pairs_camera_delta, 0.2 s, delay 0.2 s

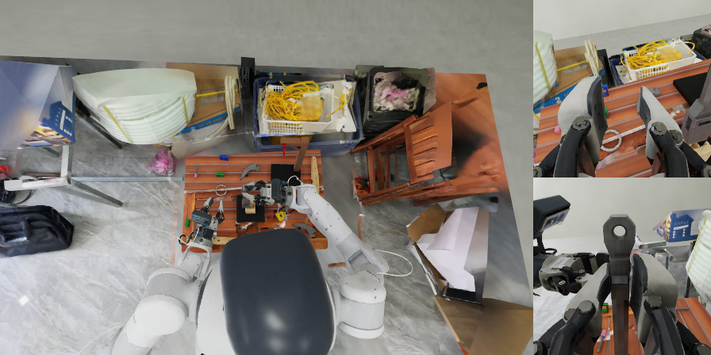R -81 49 1065, -96 -14 -25, 4 -93 36, 16. L -187 84 1117, 28 -92 27, 96 28 -3, 28. Camera 1325, 0 -30 -95

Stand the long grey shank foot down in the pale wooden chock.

R: position x=+8 y=+7 z=+5 rotation rx=+2.8 ry=+0.2 rz=-3.5 grip=-16 | L: position x=+0 y=+0 z=+0 rotation rx=-0.1 ry=+0.0 rz=-0.1 grip=+1
